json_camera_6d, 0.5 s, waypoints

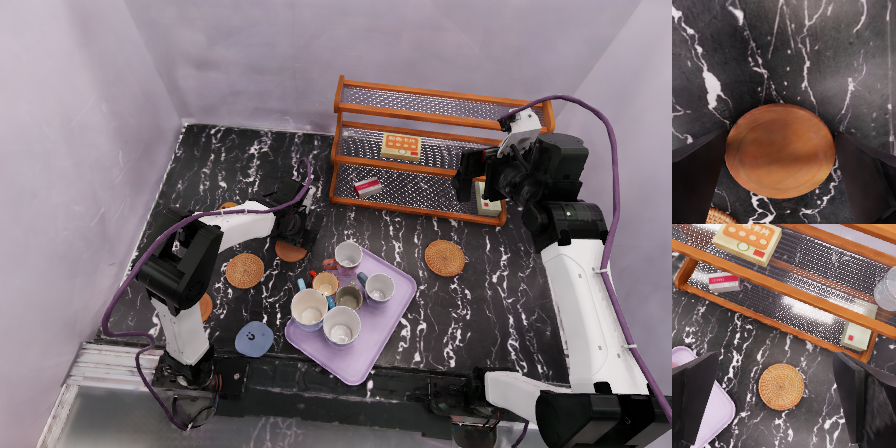R 282 -100 722, -22 -52 83, 97 -20 13, 90. L -112 39 988, 14 9 99, 94 29 -16, 87. Camera 893, 1 -50 -86
{"right": {"position": [0.282, -0.100, 0.722], "rotation": [-0.095, -0.832, -0.547, 0.971, -0.198, 0.132], "gripper": 0.090}, "left": {"position": [-0.112, 0.039, 0.988], "rotation": [0.305, -0.951, 0.046, 0.943, 0.294, -0.158], "gripper": 0.087}}

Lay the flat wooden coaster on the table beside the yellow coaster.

{"right": {"position": [0.282, -0.100, 0.722], "rotation": [-0.095, -0.831, -0.548, 0.971, -0.198, 0.132], "gripper": 0.090}, "left": {"position": [-0.113, 0.020, 0.952], "rotation": [0.305, -0.951, 0.051, 0.943, 0.294, -0.156], "gripper": 0.077}}
